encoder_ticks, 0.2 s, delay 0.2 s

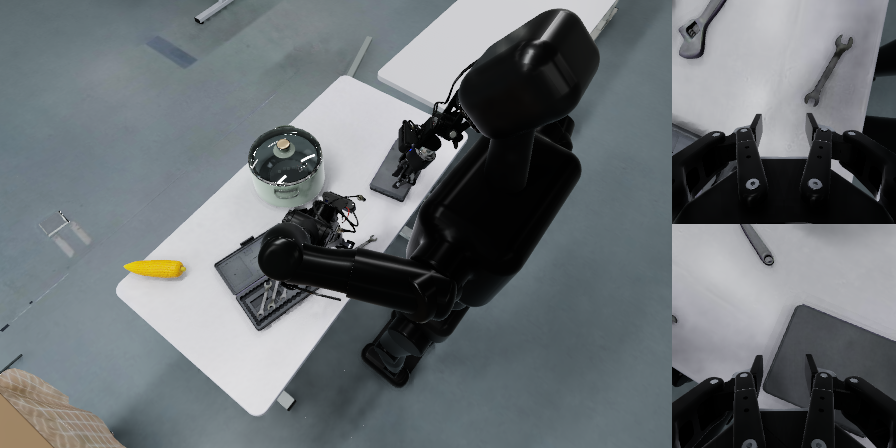R joints 82 -46 -29 115 -71 13 -26, 312 -183 91, 33 24 -92, 59 -80 0, 43. L joints -85 25 26 -94 101 -31 -7, 314 112 71, 7 -27 -96, -97 -24 -1, 49. Camera -53 507 1113, 34 -37 -86, -75 -66 -1
2979,1521,1716,3351,1245,2201,1757,43,1085,2331,2340,983,3192,1691,1966,49

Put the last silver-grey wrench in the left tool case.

2979,1496,1714,3352,1252,2199,1759,44,1085,2331,2340,983,3192,1691,1966,50
